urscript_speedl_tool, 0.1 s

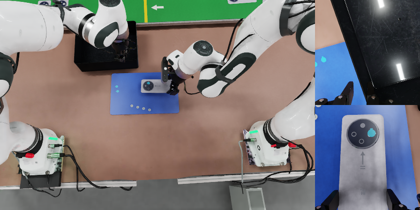R 59 989 422, -31 95 0, 0 0 100, 74. L -164 908 534, -3 100 -2, 24 3 97, 23. Camera 1029, 0 95 31, 100 0 0

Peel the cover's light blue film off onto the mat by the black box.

speedl(in_tool([-0.013, 0.001, 0.038, -0.03, 0.02, 0.03]), a=5) # right
rq_move(84) # right
speedl(in_tool([-0.104, -0.062, 0.002, -0.01, -0.05, -0.35]), a=5) # left
rq_move(190) # left
